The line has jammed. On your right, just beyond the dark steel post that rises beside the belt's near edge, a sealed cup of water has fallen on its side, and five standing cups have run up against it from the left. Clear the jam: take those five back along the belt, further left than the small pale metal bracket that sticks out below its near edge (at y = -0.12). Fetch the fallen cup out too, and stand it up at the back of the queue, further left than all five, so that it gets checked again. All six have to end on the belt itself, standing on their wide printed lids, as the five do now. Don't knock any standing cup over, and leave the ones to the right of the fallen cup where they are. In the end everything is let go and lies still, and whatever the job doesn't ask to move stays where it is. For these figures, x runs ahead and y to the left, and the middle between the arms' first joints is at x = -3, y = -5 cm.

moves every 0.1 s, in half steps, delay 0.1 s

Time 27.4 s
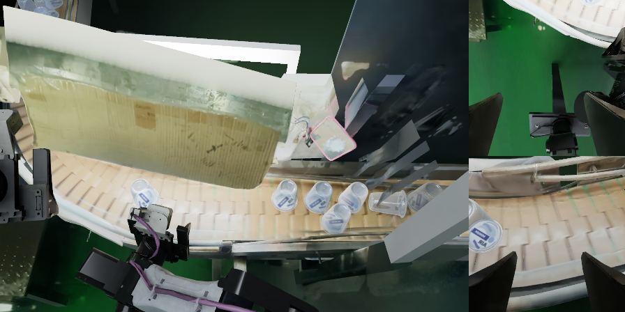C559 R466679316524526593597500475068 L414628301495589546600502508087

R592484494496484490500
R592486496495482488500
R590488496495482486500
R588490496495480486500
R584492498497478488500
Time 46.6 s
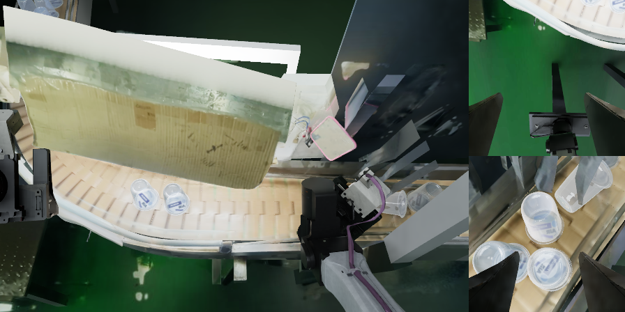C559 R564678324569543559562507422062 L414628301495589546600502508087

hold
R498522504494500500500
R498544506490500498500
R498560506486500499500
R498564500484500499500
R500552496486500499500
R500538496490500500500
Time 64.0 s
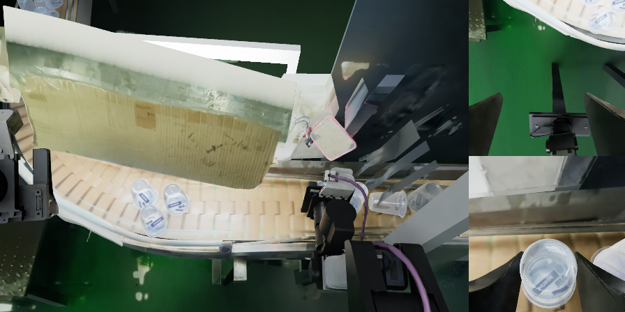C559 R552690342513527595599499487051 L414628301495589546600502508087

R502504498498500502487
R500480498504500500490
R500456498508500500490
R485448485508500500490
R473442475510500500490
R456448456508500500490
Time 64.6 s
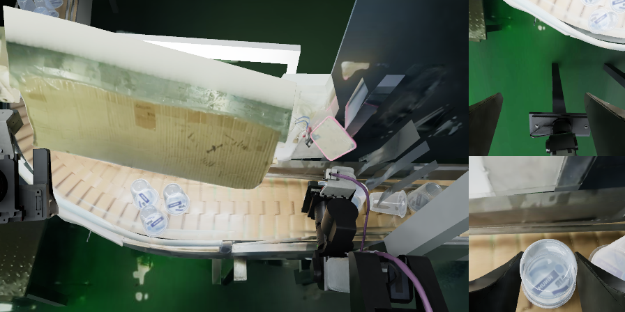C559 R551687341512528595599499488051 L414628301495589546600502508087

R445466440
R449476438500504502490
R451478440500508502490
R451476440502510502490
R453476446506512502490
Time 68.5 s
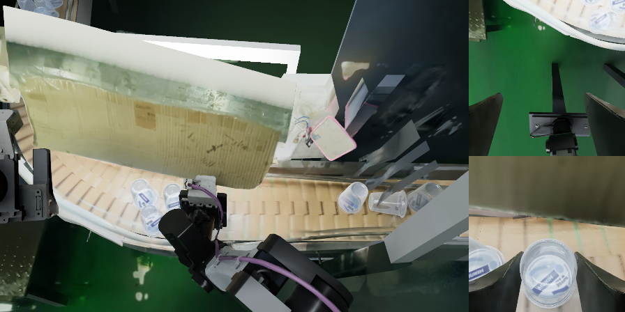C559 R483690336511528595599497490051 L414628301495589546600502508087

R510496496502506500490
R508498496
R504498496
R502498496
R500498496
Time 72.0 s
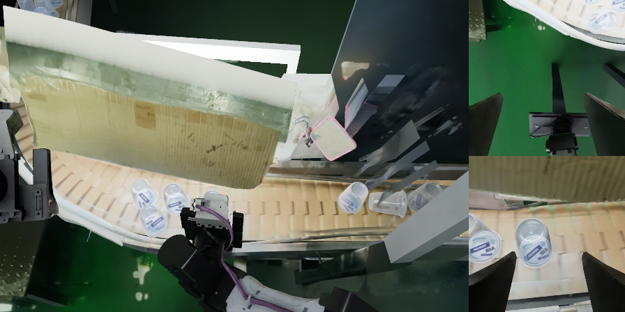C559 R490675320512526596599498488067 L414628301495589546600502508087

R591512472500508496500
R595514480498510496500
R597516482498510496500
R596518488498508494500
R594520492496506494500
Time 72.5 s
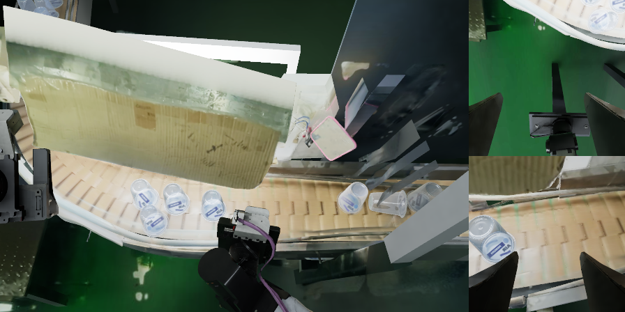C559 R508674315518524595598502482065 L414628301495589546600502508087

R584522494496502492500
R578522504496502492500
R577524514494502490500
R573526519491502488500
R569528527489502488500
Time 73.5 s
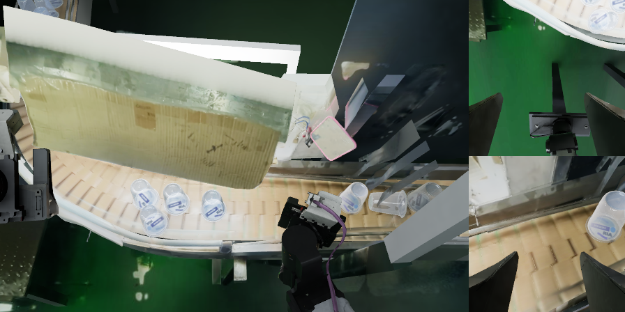C559 R543676324536522591593503463065 L414628301495589546600502508087

R556498549498502496500
R560492549502502496500
R566494545502504496500
R570502537498504496500
R573504527494504496500
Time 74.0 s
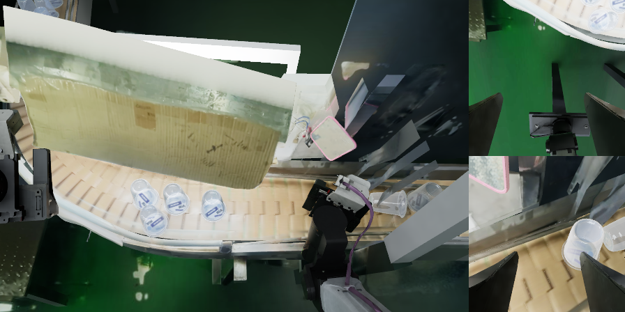C559 R558674333544519588589505454065 L414628301495589546600502508087

R565504521494502496500
R555508519490500498500
R549516516484500503500
R529516513488498503500
R519510521488498505500
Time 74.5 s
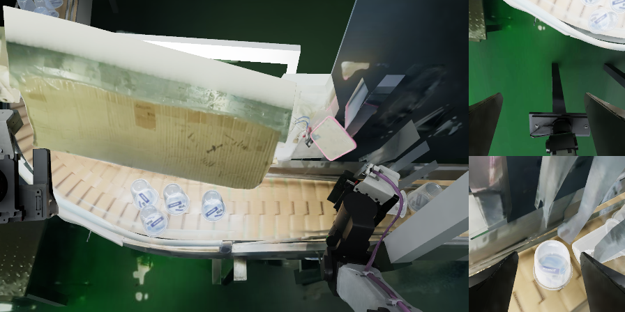C559 R572673335551523583585503447065 L414628301495589546600502508087

R515514527482498509500
R517518531484500509500
R513516531492498506500
R509524524492498506500
R507530518490498506500
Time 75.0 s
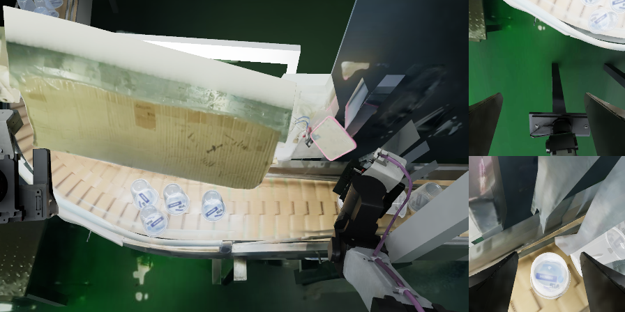C559 R575674339550530581585502447065 L414628301495589546600502508087

R507524518494498506500
R500522510496498504500
R496524502494496504500
R494522498496496502500
R494522500496496502500
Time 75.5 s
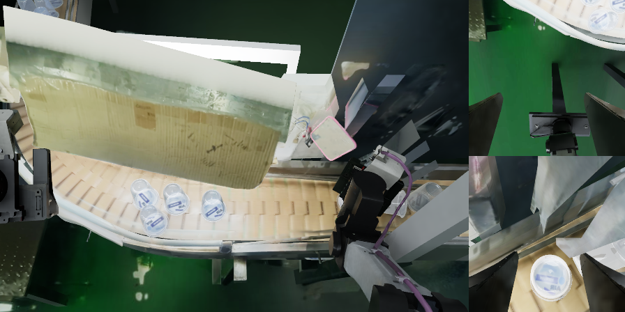C559 R576676341549533580585502447065 L414628301495589546600502508087

R494522498494496502500
R496524496494498502500
R496524496494498502500
R498524496494498502500
R498524496494498502500
R496524496494498502500
R496520496494498502500
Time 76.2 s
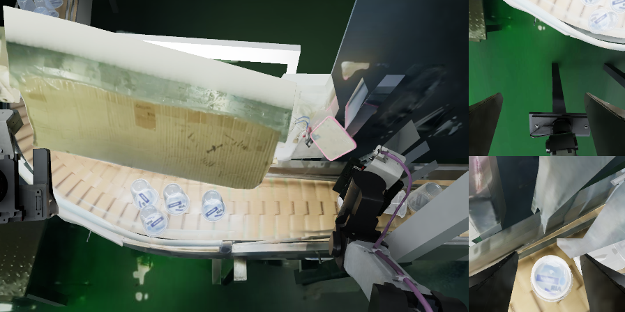C559 R575677341549533581585502447065 L414628301495589546600502508087

R498514496
R498508498
R498508498
R500506498
R500504498
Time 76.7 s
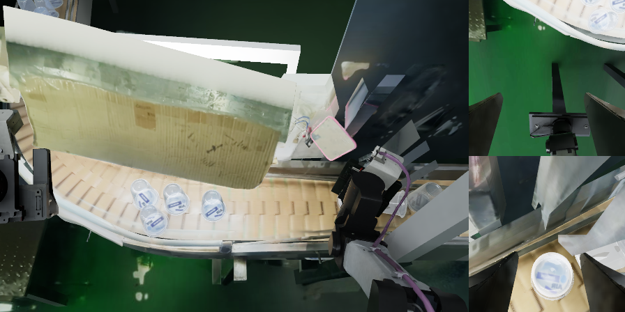C559 R575678341548535580585502448065 L414628301495589546600502508087

hold
hold
hold
R502522500496500502500
R504544502492500502500
R502558502488500503500
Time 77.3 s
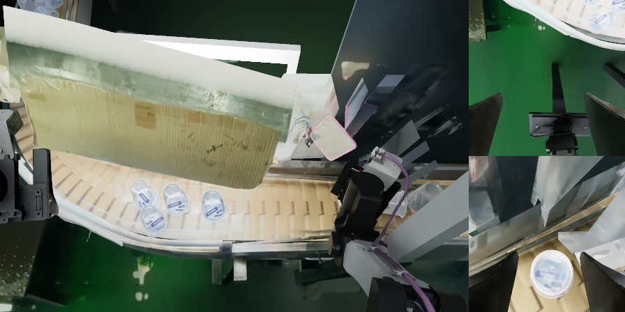C559 R575681341548537580585502448065 L414628301495589546600502508087

R504556500488500503500
R504538500492500502500
R504524502
R506508502500500500473
R506500502502502500473
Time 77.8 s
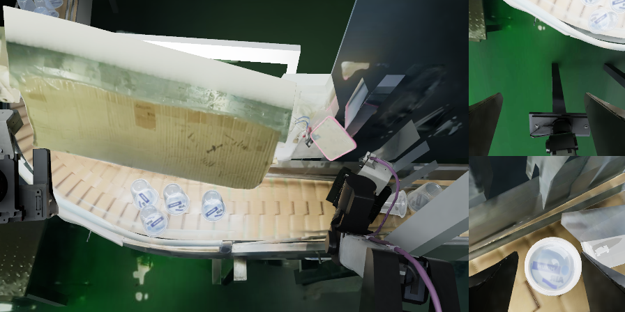C559 R574691340546544577586499449059 L414628301495589546600502508087

R504496502502502500484
R504496502502502498486
R504496502502502498486
R504496502502502498486
R504474500506502498490
R502450498510502498490
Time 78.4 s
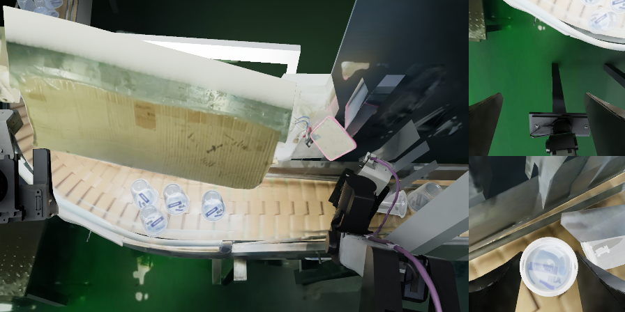C559 R575691340546544577586499449052 L414628301495589546600502508087

R487444485514500495490
R475438475518500493490
R460436466524502491490
R446436462526502489490
R450440464526504489490
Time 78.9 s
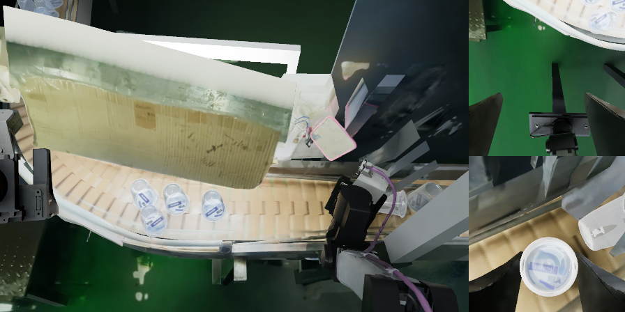C559 R569687334546540579587499450052 L414628301495589546600502508087

R450448466520502491490
R444454465514500493490
R444456467512498495490
R441450475510494500490
R437446483508490502490
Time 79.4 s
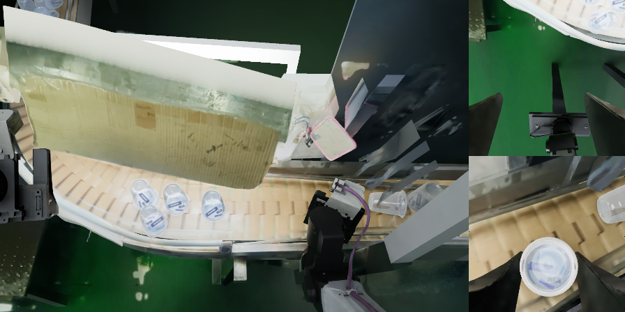C559 R555683326542535584590497456052 L414628301495589546600502508087

R434440491510488504490
R430428499514488507490
R428416507516488509490
R425404513519490511490
R420404510519490511490
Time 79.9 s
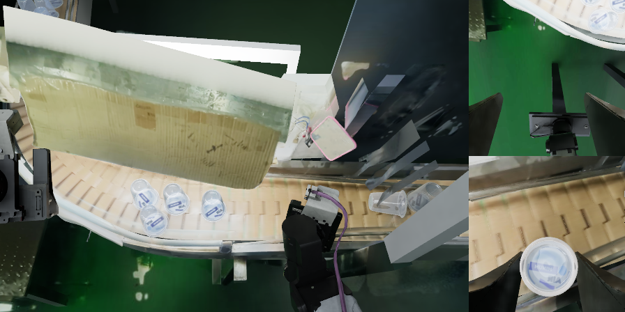C559 R540680320531540586595495469052 L414628301495589546600502508087

R420414502517492511490
R422422496517494511490
R420428494514496509490
R420430494514498509490
R422436498512500509490
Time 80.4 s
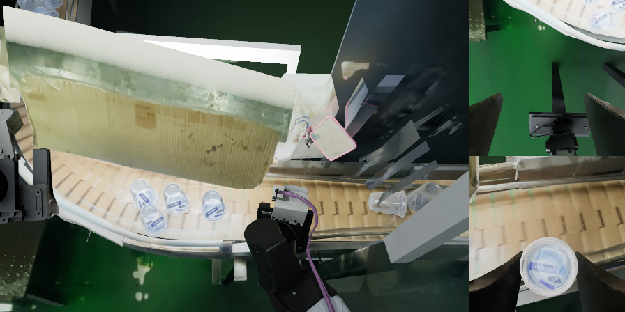C559 R523674317519542589598496481052 L414628301495589546600502508087

R422444500510502508490
R420448502510502508490
R420446506510502510490
R420446512512502509490
R417444516513502511490
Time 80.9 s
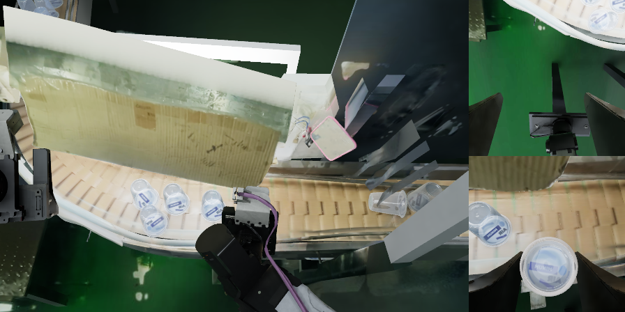C559 R506671314513544589599495488052 L414628301495589546600502508087

R419448518510502510490
R419450524510502510490
R417454528510500510490
R417456530510500508490
R417462532510500506490
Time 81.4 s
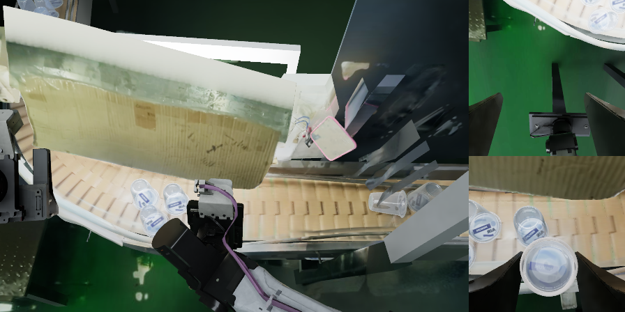C559 R489669317509544589600497491052 L414628301495589546600502508087

R418468536510500506490
R422470536508500506490
R424482536508500508490
R422492536510500510490
R443490525510500508490
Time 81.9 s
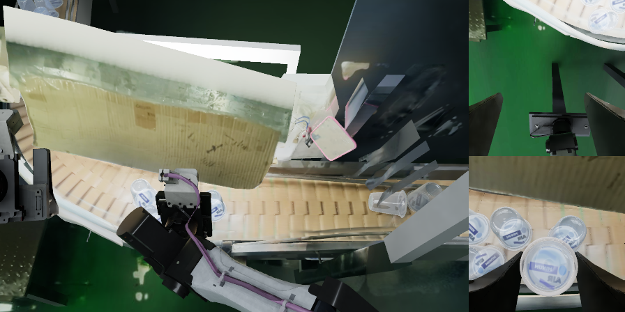C559 R474671323507545589600497494052 L414628301495589546600502508087

R466510510506500504490
R482522501506500502490
R486544497504500500490
R501564488
R511564485500502494490
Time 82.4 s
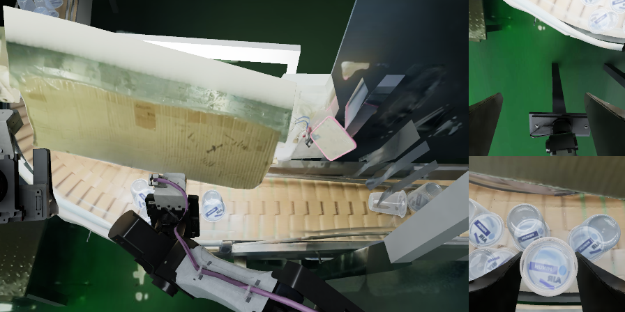C559 R468680324505544590600498496052 L414628301495589546600502508087

R511546487
R506526492502502498490
R500518494
R500514496
R500514496
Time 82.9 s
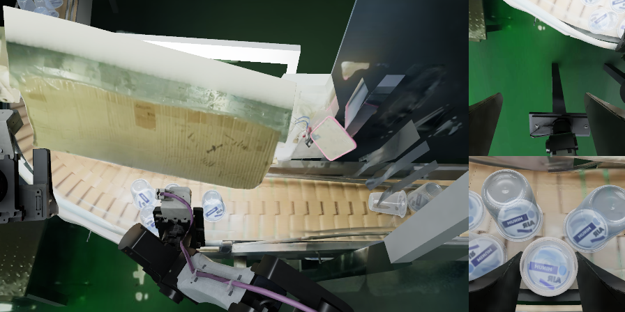C559 R470690322506546589600496495052 L414628301495589546600502508087

R502514494
R500500500504502498490
R496488506504502500490
R496488504
R496488504
R496488504
R496488504
R496488504
R496488504
R496488504
R496488504
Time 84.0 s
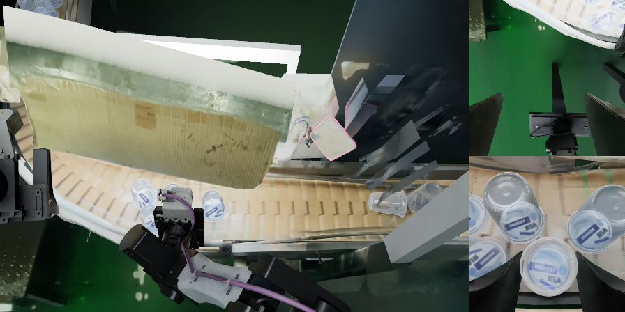C559 R469691323506544589600498494052 L414628301495589546600502508087

R496490504
R496490504
R498494502
R498496500
hold
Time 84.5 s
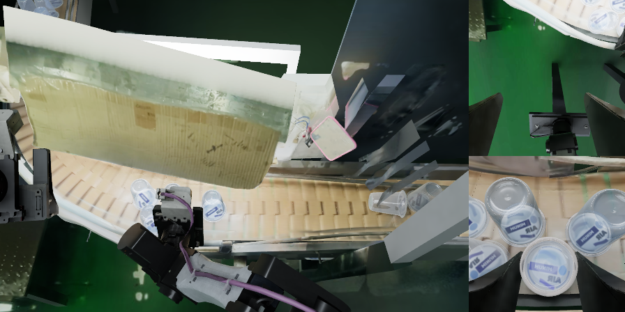C559 R469690323507543590600498493052 L414628301495589546600502508087

hold
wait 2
R498498502500500500521
R498498502500500500521
R500500500500500500515
R502506498
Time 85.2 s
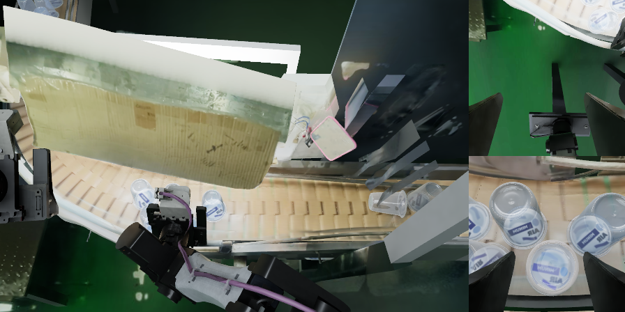C559 R469689324507542590600499493072 L414628301495589546600502508087

R504508496
R502508496
R501490486500498500500
R501474476504498500500
R500448462510498500500
R504422456514500501500
R508422462516502503500
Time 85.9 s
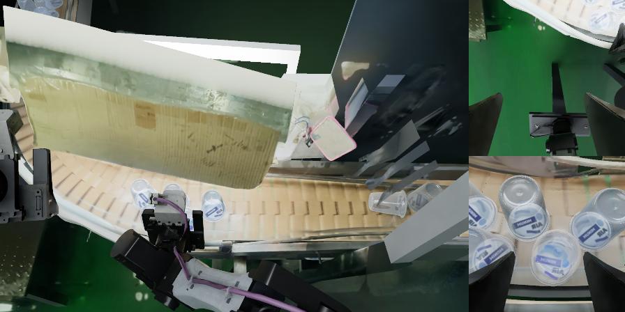C559 R467686320505541591600496496072 L414628301495589546600502508087

R521424467512504503500
R536430466506504502500
R553430468500504504500 L512506499502504500500
R559426473496504510500 L526512499502506500500
R561436477492504510500 L534516496504510500500
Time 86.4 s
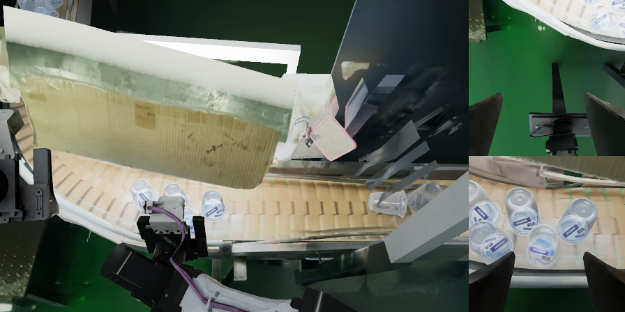C559 R472671313505537593600494497072 L414628301495589546600502507087

R559442479491504512500 L550516496508512500500
R557444481487502513500 L562516497512514501500
R555440485487502515500 L570518497512516499500
R551432488487502519500 L572524495512514499500
R547426488489502521500 L572528497512514499500
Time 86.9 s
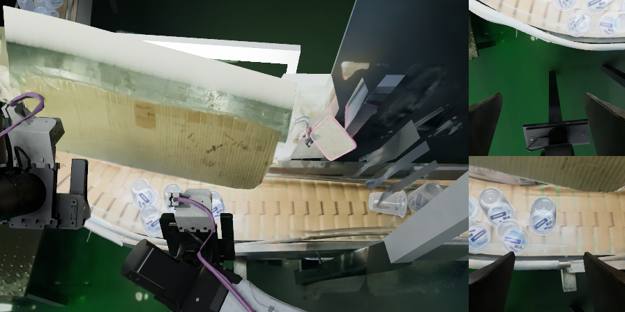C559 R485659308507544589600492496072 L427632303502585552600501494087

R549428486489502521500 L574528497512514499500
R549432482489500519500 L574528497512514499489
R551436480489500517500 L572530499512514499489
R551438478489500515500 L570530497512512499494
R551440478491500512500 L568530499512512499500
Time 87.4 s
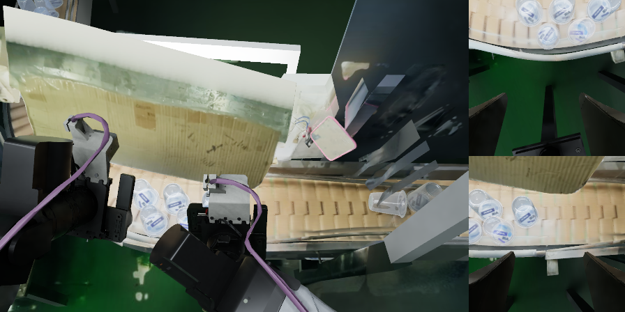C559 R498647304506552585600496495072 L445638304512580559598501478077

R551440476491498512500 L570530499512514499500
R551442476490498510500 L566528499512512497500
R553440476492496508500 L568530499512512497500
R553440474494496508500 L568530499512514497500
R553442472494496506500 L568530499512514497500
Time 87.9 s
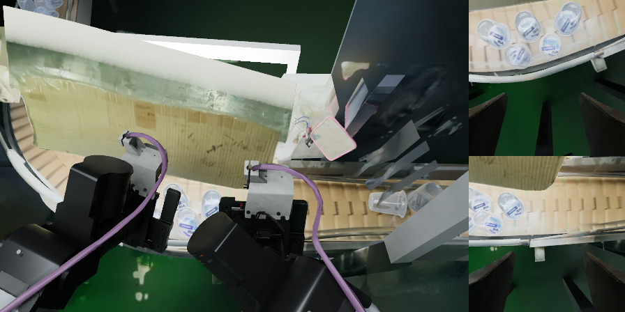C559 R509635299506557582600498494072 L462644305524573564593501464077

R553442472494496506500 L568530499510514498500
R553444474494496506500 L568532501510514498500
R553444472494496504500 L570536503510514498500
R551448470494494504500 L570548503506514500500
R549450470494492504500 L570554503504514502500
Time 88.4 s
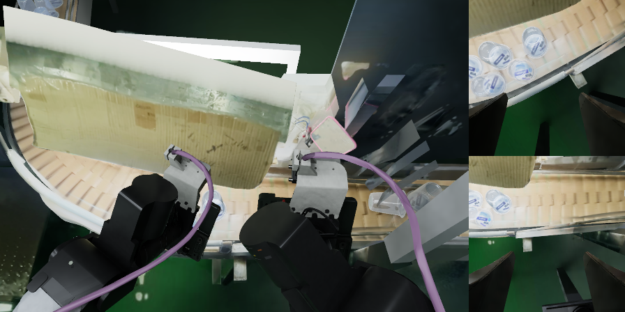C559 R522624294506560580600499493072 L480648305537564567587501451077

R549452470492492502500 L568556503504516502500
R541460472492490500500 L570552503504516502500
R531468477492490500500 L572550503506518500500
R525476479492488500500 L572548501506518500500
R519480483492490502500 L570550499506520500500
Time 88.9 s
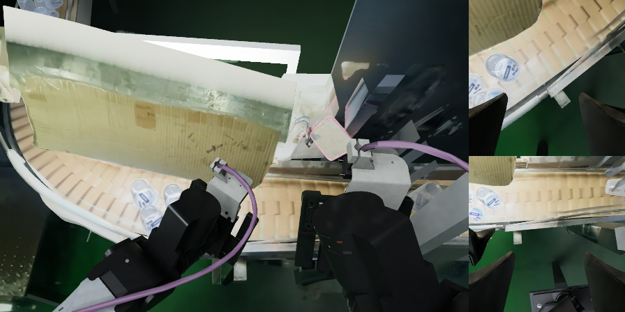C559 R533614289506562578600499493072 L497655307548558566580500441077

R513482485492488502500 L574552499506522500500
R507486488492488500500 L572552499506522500500
R500494490494490500500 L574556497506524498500
R494500494494490502500 L574556497506524498500
R494504496496494502500 L574558495506524498500
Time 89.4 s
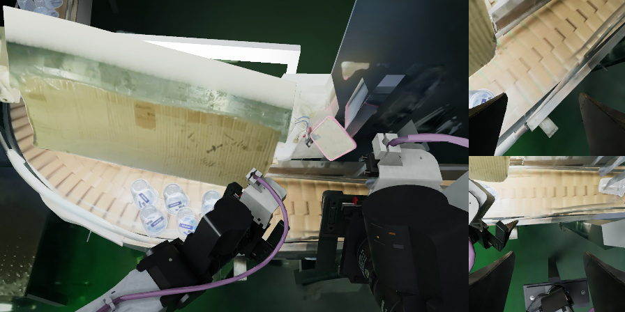C559 R537610287504564577600499495072 L513660309560549564573501431077

R494504496496496502500 L576558495506526498500
R494504496 L576558497506526496500
R496504496 L574556497506526496500
R496502496 L578544500508526494500
R496500498 L584528506510526490500
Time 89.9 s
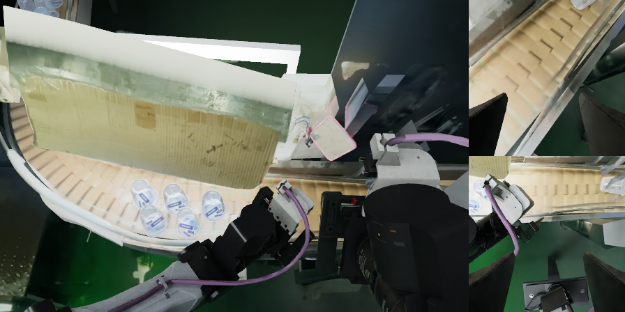C559 R537610287503565576600499497072 L529669311571540558563501422077

L593512512511528485500
L597504518511528483500
L599506515511530483500
L597514514509530486500
L595516514509530488500
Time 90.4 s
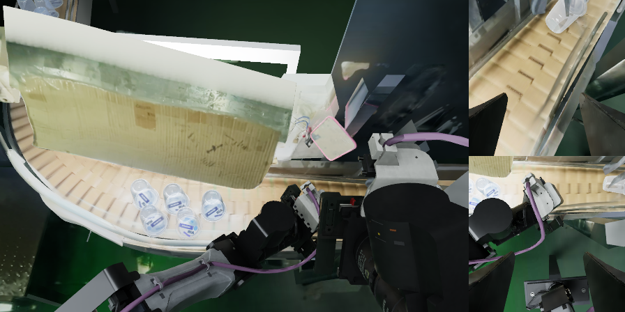C559 R536610287502565576600500498072 L546674316582529549551500414077

L595514516507532488500
L595510518507532488500
L591510522508530490500
L587512524506528492500
L579512524504526492500
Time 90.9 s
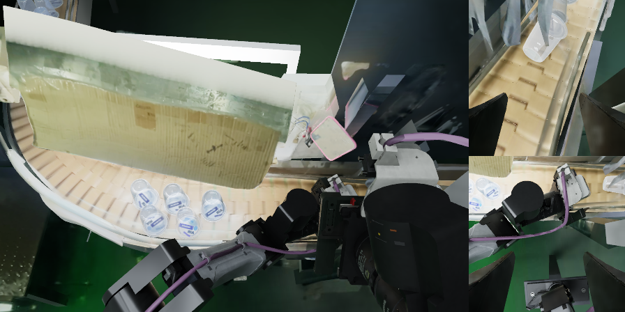C559 R536610287502565576600500498072 L564678321591521535536499407077

L553512514502520496500
L541516510502516498500
L537516516502512500500
L537518520502510500500
L531520519502508500500
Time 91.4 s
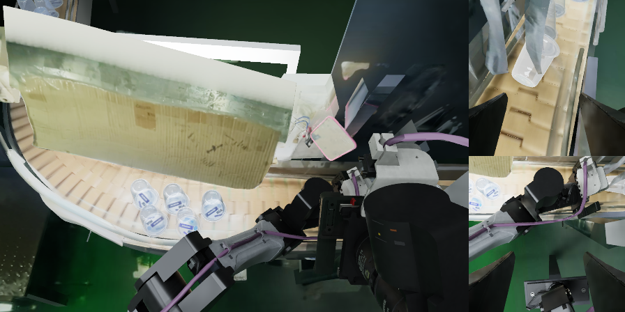C559 R536610287502565576600500498072 L575680324595518526527498404077

L523518515502506500500
L519516515
L517514513
L517514513
L517518513
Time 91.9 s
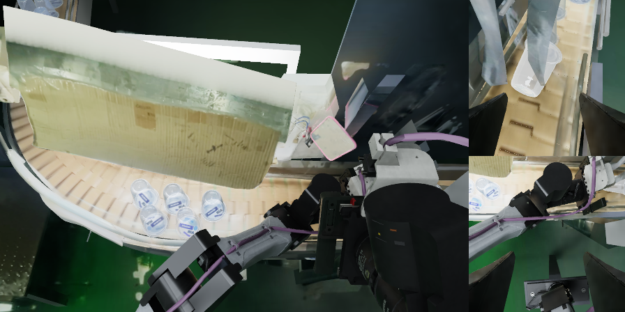C559 R536610287502565576600500498072 L579682326595518525525498403077

L517520513
L512518509
L508514506
L506510504
L504508504
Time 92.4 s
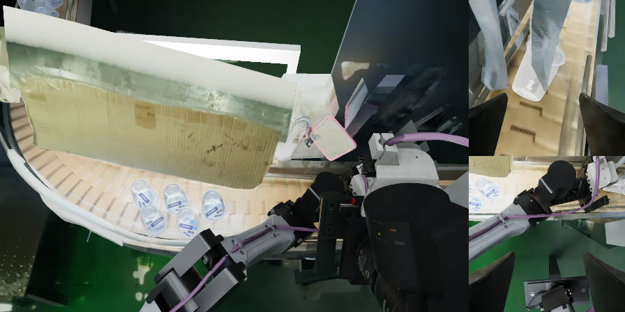C559 R536610287502565576600500498072 L581683328595518525525498403077

L504510504
L504512502
L502512502
L500508502
hold
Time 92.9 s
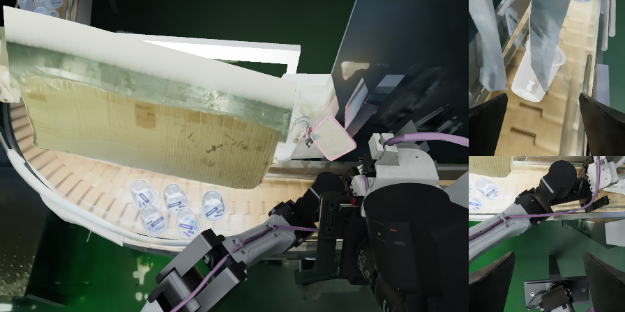C559 R536610287502565576600500498072 L581685328595518524524499403077

hold
L500496502
hold
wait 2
L502504506504502500500
L506506510506504500500
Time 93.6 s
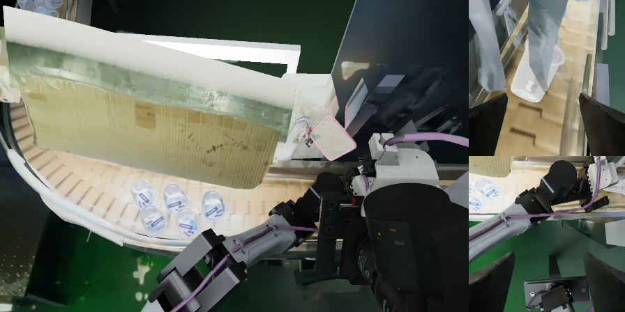C559 R536610287502565576600500498072 L582684328596518523524499403077

L507512512510506502500
L505516512510508502500
L505516512512508501500
L504510510508506502500
L504510508508504502500
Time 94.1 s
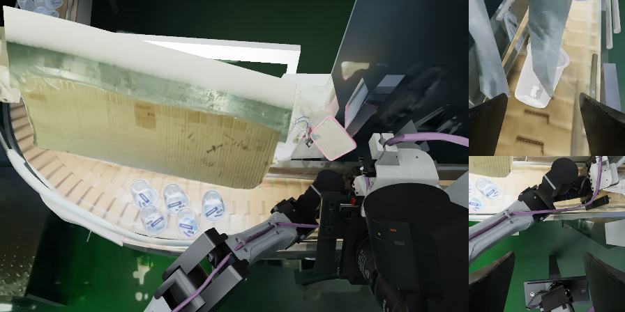C559 R536610287502565576600499498072 L583686330596517520520505402077

L506508508510506502500
L508510510510506502500
L508514510510506502500
L508516510510506502500
L508516510512506501500
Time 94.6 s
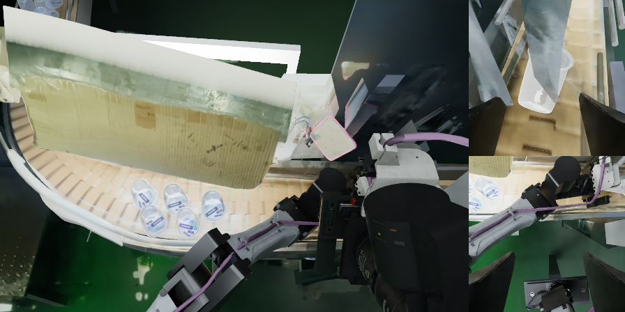C559 R536610287502565576600499498072 L585688331597516518516511402077

L506516510512506501500
L506514510510506502500
L506514510510506502500
L508514508508504500500
L508514506508504500500
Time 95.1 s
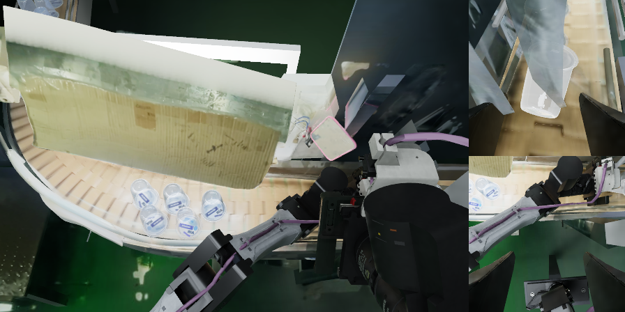C559 R536610287502565576600499498072 L588690333598515515513518402077

L508516504508504500500
L510516504508504502500
L510516504508504502500
L510514502506504500500
L510514500504504500500
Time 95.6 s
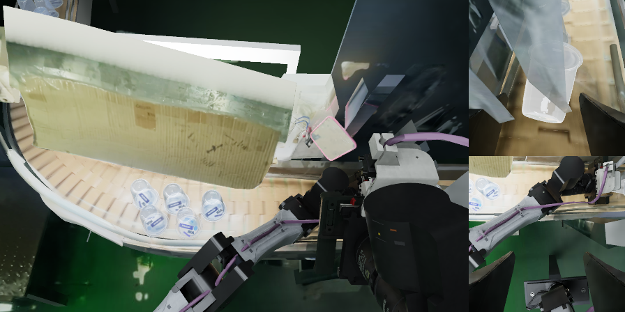C559 R536610287502565576600499498072 L590693335598514514510523403077

L512516495
L514516493502502502500
L514516493504502502500
L512512491
L508508492
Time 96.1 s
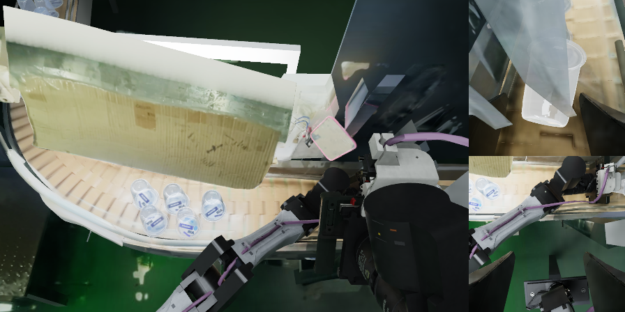C559 R536610287502565576600499498072 L591695336598514513509525404077

L506506492
L506504492
L508502492
L506504492
L504504494
